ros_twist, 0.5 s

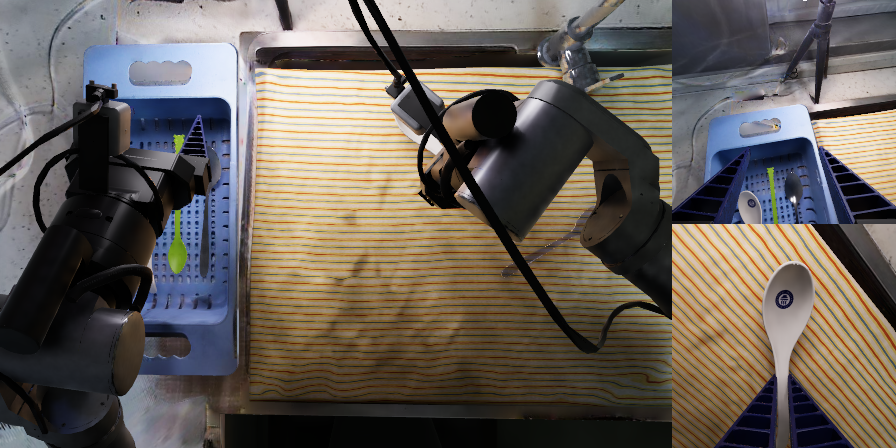R 405 -92 26, 16 18 -97, 75 -67 0, 12. L 433 221 155, 78 -11 -61, -14 -99 0, 71. Camera 296 2 870, 4 5 -100, 0 -100 -5

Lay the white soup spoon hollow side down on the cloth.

right_twist: {linear: {x: -0.005, y: 0.010, z: 0.073}, angular: {x: 0.44, y: -0.01, z: -0.29}}
right_gripper: {position: 0.000}
left_twist: {linear: {x: -0.058, y: -0.087, z: 0.023}, angular: {x: -0.57, y: 0.02, z: -0.11}}
left_gripper: {position: 0.038}
